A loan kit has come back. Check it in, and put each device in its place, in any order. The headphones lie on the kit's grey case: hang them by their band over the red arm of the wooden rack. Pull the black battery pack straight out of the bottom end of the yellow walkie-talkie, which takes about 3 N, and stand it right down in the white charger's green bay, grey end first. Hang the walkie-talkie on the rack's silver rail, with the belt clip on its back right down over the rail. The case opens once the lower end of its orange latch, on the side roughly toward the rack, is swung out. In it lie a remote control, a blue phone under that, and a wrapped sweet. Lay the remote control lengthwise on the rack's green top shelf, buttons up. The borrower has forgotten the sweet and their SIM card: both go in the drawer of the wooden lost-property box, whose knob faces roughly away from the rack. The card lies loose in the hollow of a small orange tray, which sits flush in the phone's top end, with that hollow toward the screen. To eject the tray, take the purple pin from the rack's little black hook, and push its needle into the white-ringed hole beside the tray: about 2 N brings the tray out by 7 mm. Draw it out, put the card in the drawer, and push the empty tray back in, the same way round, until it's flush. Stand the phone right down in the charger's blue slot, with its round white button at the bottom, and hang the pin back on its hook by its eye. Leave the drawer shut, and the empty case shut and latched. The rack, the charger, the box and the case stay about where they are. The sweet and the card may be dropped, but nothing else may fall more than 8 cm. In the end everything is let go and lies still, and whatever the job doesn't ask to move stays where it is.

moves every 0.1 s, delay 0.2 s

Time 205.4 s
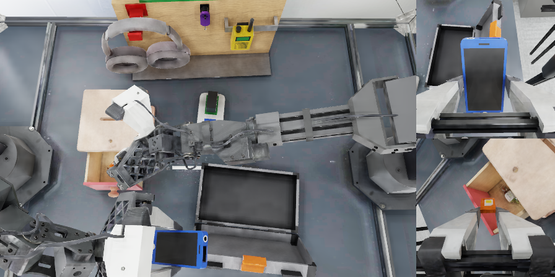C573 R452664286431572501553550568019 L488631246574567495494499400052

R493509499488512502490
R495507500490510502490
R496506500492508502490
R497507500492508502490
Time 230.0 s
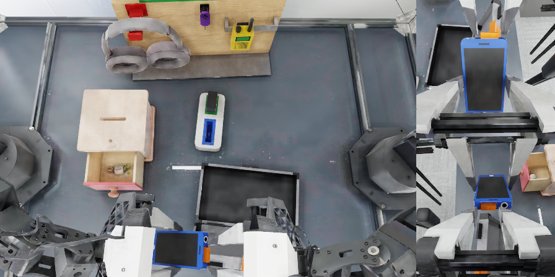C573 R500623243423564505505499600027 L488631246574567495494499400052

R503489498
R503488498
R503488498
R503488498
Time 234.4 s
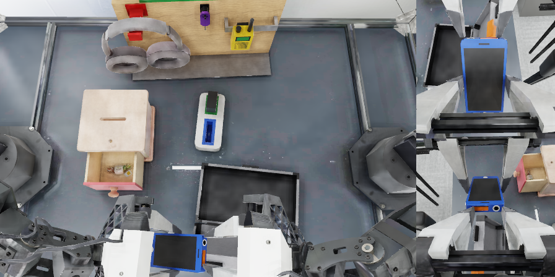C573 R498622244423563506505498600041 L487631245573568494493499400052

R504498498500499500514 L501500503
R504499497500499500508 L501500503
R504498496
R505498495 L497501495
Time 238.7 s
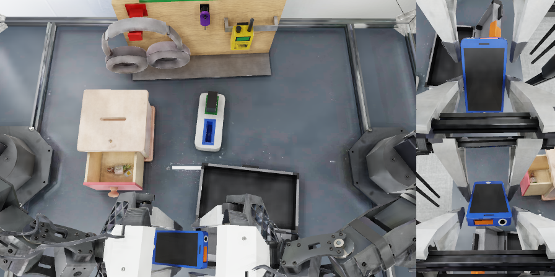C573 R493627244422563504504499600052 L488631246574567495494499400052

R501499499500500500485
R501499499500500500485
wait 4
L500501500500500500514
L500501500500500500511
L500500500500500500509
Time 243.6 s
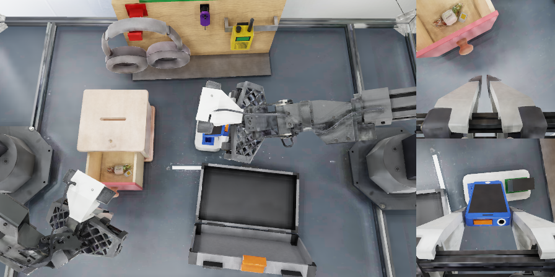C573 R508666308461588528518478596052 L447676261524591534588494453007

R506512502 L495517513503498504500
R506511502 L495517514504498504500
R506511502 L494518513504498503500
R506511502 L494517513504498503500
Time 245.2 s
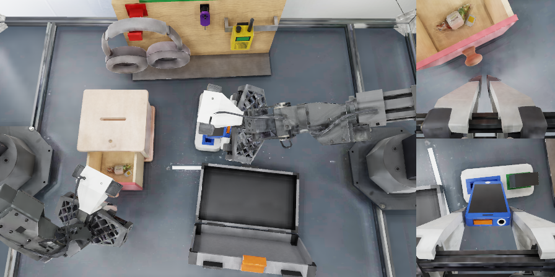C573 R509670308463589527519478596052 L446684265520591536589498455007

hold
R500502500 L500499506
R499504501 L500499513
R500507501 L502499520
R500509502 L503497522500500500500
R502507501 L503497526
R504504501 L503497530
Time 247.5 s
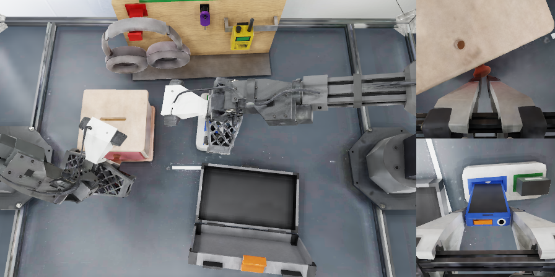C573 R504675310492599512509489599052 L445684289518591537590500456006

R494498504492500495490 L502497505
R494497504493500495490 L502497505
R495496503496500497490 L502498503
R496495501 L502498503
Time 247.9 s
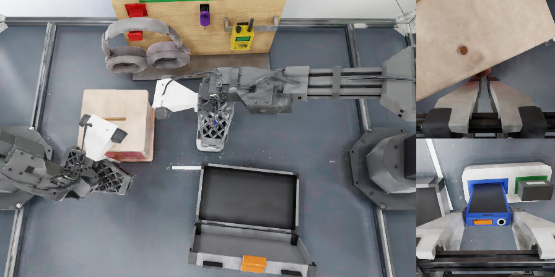C573 R503676312500600503509497600052 L445684290518591537590500456006

R497494500 L502498502
R498494500 L502498502
R498494501 L502498502
R498494500 L502498502
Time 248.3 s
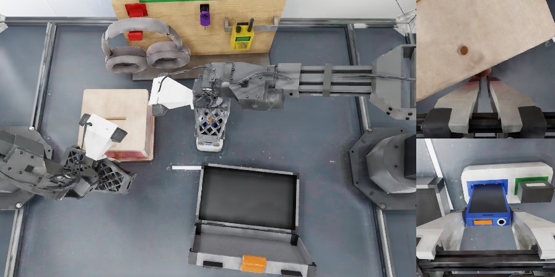C573 R503676312502600502509498600052 L446684290519591537590499456006

R498495500 L501498501
R498497500
R499497500
R499498500
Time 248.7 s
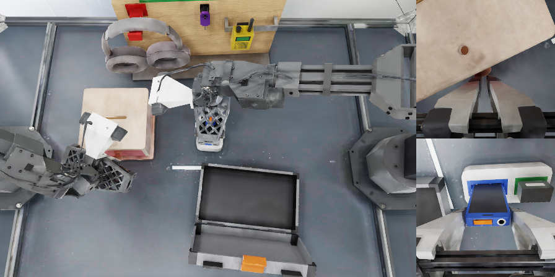C573 R503676312502600502509498600052 L446684291519591537590499456006

R499498500
R499498500
R499498500
R499498500
R499498500
R499498500
hold
R500501500 L499488491500499500507
R500503500 L497478483500499500507
R500504500 L499478480500500499505
R501506499499499500490 L499479481499501499514
R503507499 L498480485499501499514
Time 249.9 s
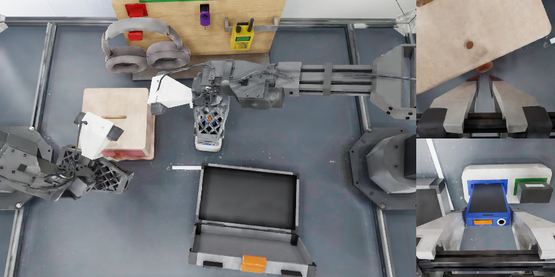C573 R502676312500600502509498600052 L445679288518591538590500457013

R504509499499499498490 L499479486499501499508
R504508499 L500486488
R504507499 L500488490499501499514
R504507499 L501489490499502499514
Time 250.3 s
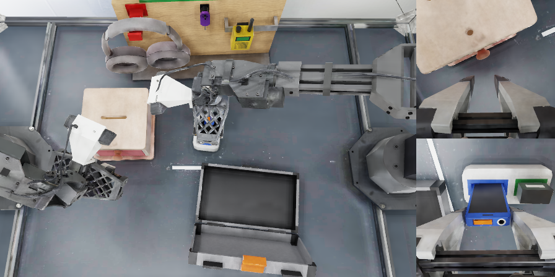C573 R501676312499600502508499600052 L443673285518591538591500458029

R504507499 L501489490499502499508
R504507499 L501490491
R504507499 L501490491
R504507499 L501490491
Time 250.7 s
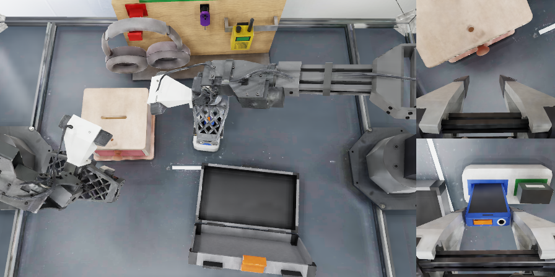C573 R501676312499600502508499600052 L443670284518591538591499458040

R504507499 L501491490
R503506499 L501493492
R503505499 L502495493
R502503499 L502497494
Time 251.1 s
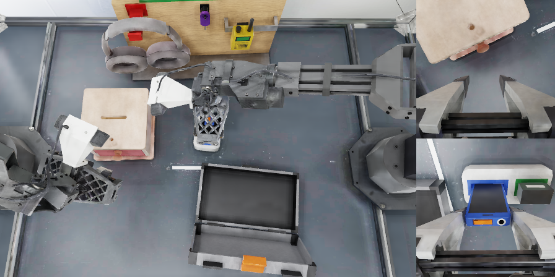C573 R502677312500600501507499600052 L443668283518591538591499458040

R502503499 L503498493
R502502500 L503498493
R502502500 L502499494
L501499495
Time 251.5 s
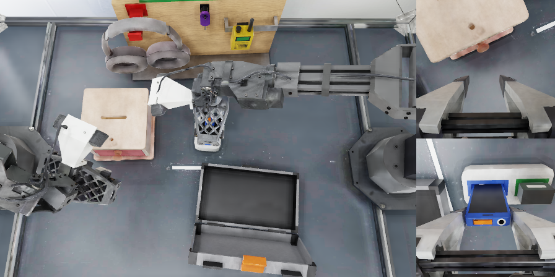C573 R502677312500600501507499600052 L443667283519591537590499457040

L501500497
hold
hold
hold
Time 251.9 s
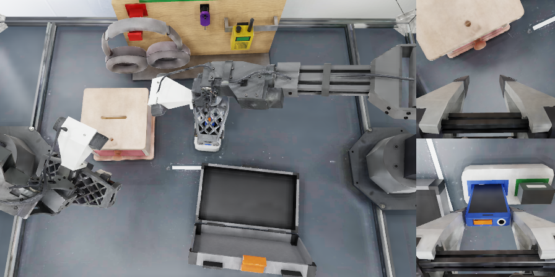C573 R502677312500600501507499600052 L443667282519591537590498456040

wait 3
R501501500500500500514
R501501500500500500511
R501501500500500500509
R498498500
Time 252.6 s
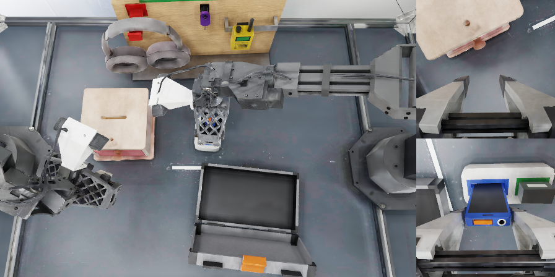C573 R503678312502600501507499600060 L443667281519591537590498456040

R498475497501501501500
R499452494501501502500
R500443475504505505500
R502445457507508509500
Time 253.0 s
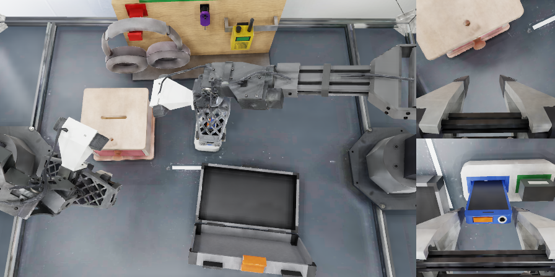C573 R504672311504600501510498599061 L443667281519591537590499456040

R503456449507507509500
R506466453506505507500
R507471462506505506500
R505479476504504504500
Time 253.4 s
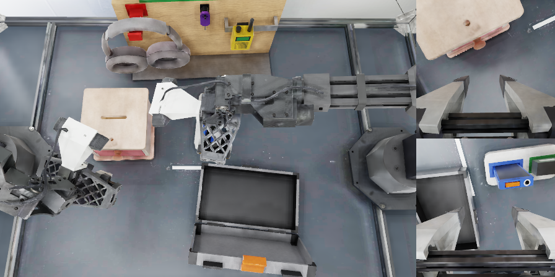C573 R506659295496600508520493598061 L443667281519591537590499456040

R504479475504504505500
R505477471504506505500
R506473465505506506500
R505478472504503505500
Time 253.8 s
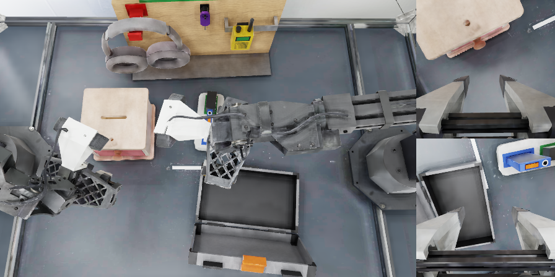C573 R508654288494599512527490596061 L443667281519591537590499456040

R504477473504503506500
R503475471505506507500
R504473464505506507500
R502476471504503506500
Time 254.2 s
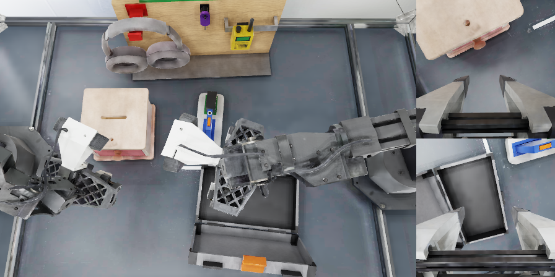C573 R510650278492598518534486593061 L443667281519591537590499456040

R503478472504504507500
R504477470505507508500
R505475463505508508500
R504480470504504506500
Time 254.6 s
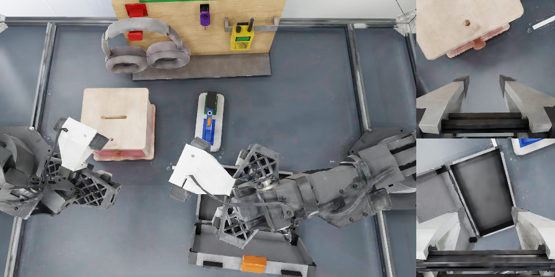C573 R513645267489596524541483590061 L443667281519591537590499456040

R504486471505505507492
R505490469506509507492
R507490461507510508495
R505492469505505506500
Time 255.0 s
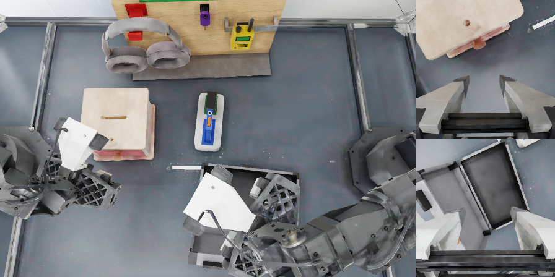C573 R516640255484594531552481583055 L443667281519591537590499456040

R506497471506506506491
R507501470507510507491
R508504466508511508494
R511509464509510509487
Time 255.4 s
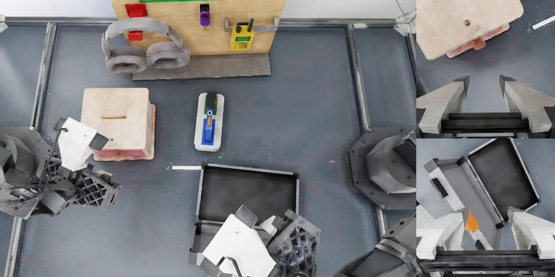C573 R519640244482590539562479576046 L443667281519591537590498456040

R511515467509511509488
R510516471508510508493
R510518473508510508486
R510520473508511509487
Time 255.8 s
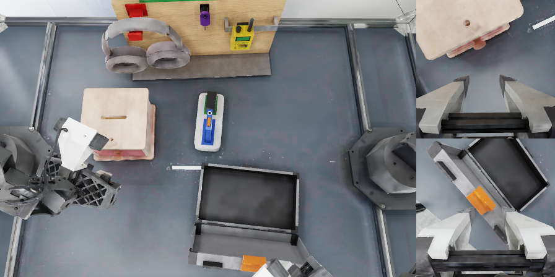C573 R524647233481584550573478565032 L443667281519591537590498456040

R510520474508511509492
R509523479508510508490
R507523485507508508490
R505521490505507507494
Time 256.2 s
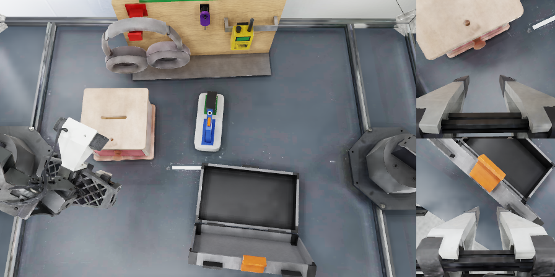C573 R528655226482579559582479553018 L443667281519591537590498456040

R503513493504505505500
R500509501502502503500
R498506505
R497505508
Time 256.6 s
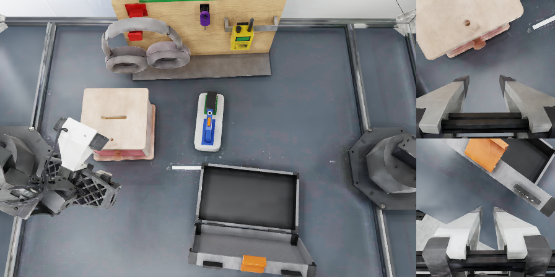C573 R530662224483575564586480547013 L443667281519591537590498456040

R497503508
R496501509
R496500508
R496499509
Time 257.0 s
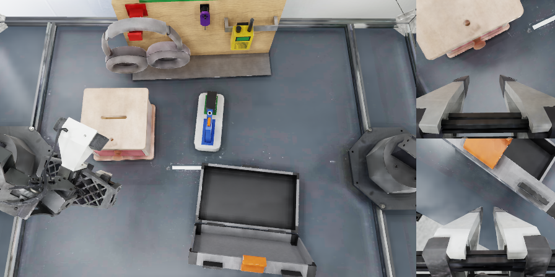C573 R529667226482575564586480547013 L443667281519591537590498456040

R496498508
R497496507
R497493505
R497491503
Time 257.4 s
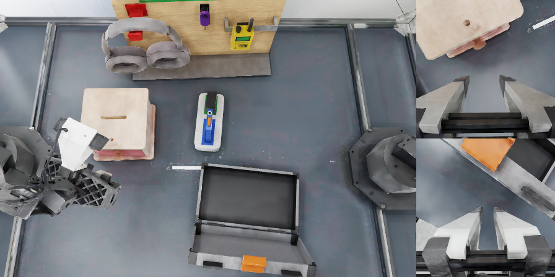C573 R529669228482575564586480547013 L443667281519591537590498456040

R497490503500501503500
R498490502
R497490503500501503500
R498492502
R499494501
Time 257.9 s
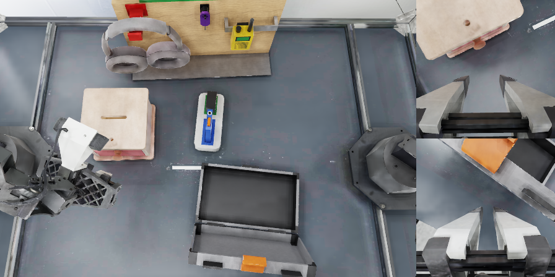C573 R528668228482574565586480547013 L443667281519591537590498456040

R499497501
hold
hold
hold
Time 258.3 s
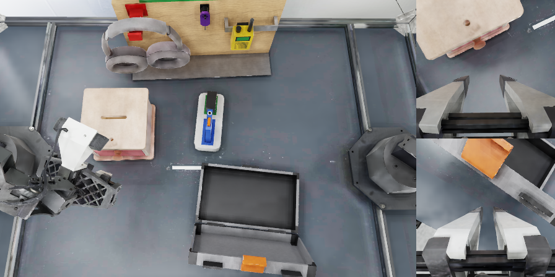C573 R528667229481574565587481546013 L443667281519591537590498456040

hold
R501496506498499500500
R502491512497499500500
R503488520496499500500
R504489522495498500500
R505489529493497500500
R506487536491496500500
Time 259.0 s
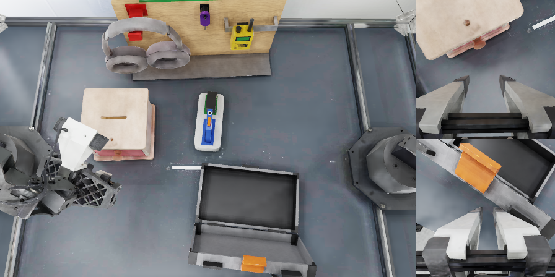C573 R529662233479577560586486548013 L443667281519591537590498456040

R504490533493497500500
R504495536493497500500
R505500538492496499500
R505501538491496499500
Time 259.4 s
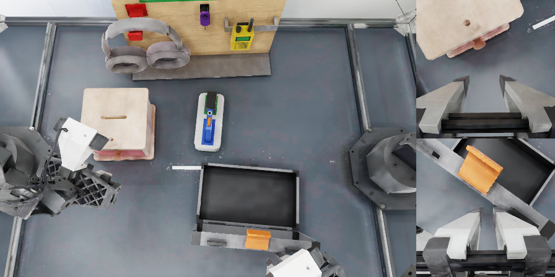C573 R530657243475583550584493553012 L443667281519591537590498456040

R506506539491496499500
R507510540490495500500
R507513538491496499500
R506518536491496499500
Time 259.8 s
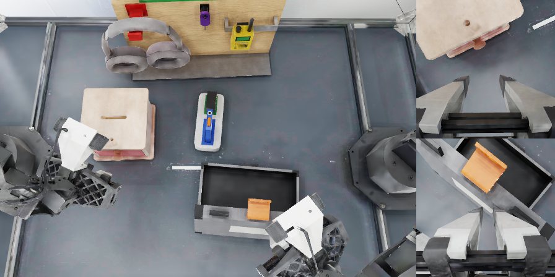C573 R531656256471588537581502558012 L443667281519591537590498456040

R507524536490496499500
R506525532490496499500
R506530530490496498500
R506534528490495498500
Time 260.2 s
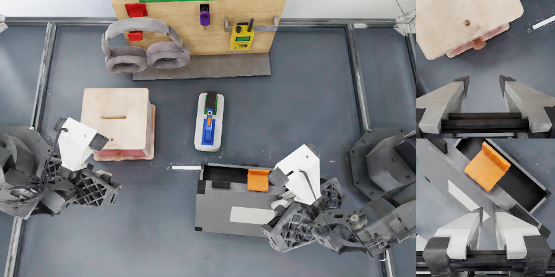C573 R532659269468592524579511561012 L443667281519591537590498456040

R506535525490496498500
R506535520490496499500
R505535515490496499500
R504533512491497499500
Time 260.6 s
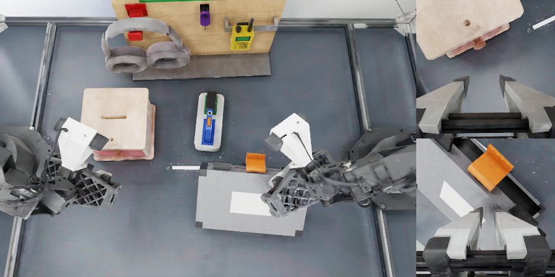C573 R533668279466593512575519563012 L443667281519591537590498456040

R504525507494498498500
R504523504495498498500
R504523502496497497500
R503523503496498497500
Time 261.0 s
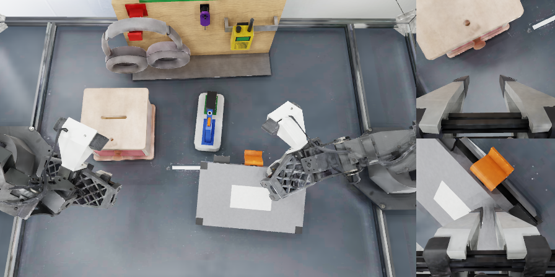C573 R534674282464593503573526563012 L443667281519591537590498456040

R503522501497499497500
R503520501497499497500
R504520500497498497500
R504521501497499496500
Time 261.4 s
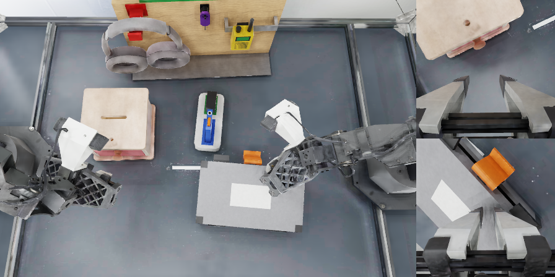C573 R534677284463593499571529564012 L443667281519591537590498456040

R504520501497499497500
R503519500497499497500
R504516500498499497500
R504514499499499497500
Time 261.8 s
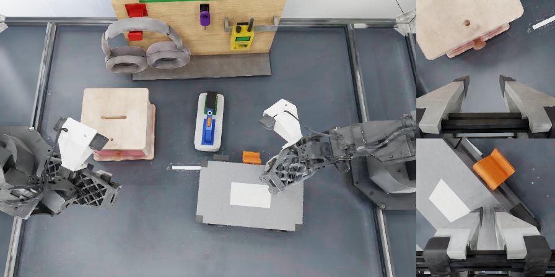C573 R534680284463593496571531564012 L443667281519591537590498456040

R503512498500499497500
R504512498500499496500
R504512498500499496500
R504512498499499496500
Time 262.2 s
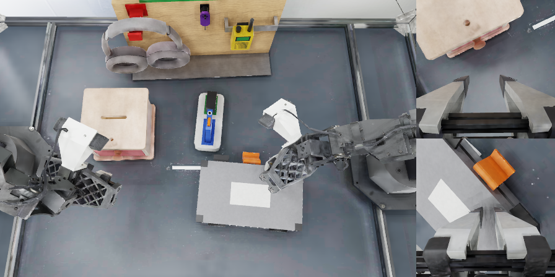C573 R534680285463593496571531564012 L443667281519591537590498456040

R503509498
R501506499
R501503500
R501503500
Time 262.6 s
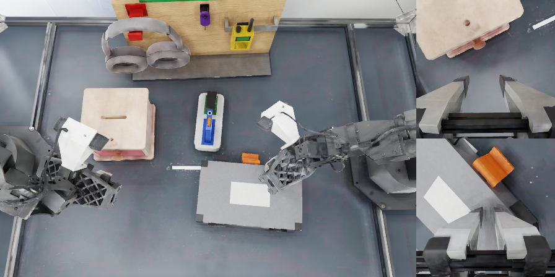C573 R534683284466594495571529564012 L443667281519591537590498456040

R501503500
R501503500
R501502500
R501502500
R501502500
R501502500
R501502500
R501502500
R501502500
R499495513496498500500
R497489526491496501500
R496489527491499500500
R491491530488500502500
